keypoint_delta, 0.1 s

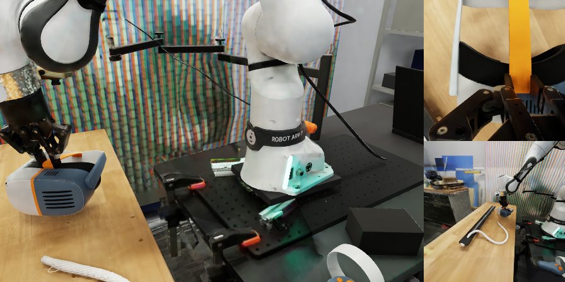R -335 312 595, 3 97 25, 100 -1 -5, 26. Camera 442, 0 41 91, 100 0 0

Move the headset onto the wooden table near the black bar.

R496498503524500500473501503
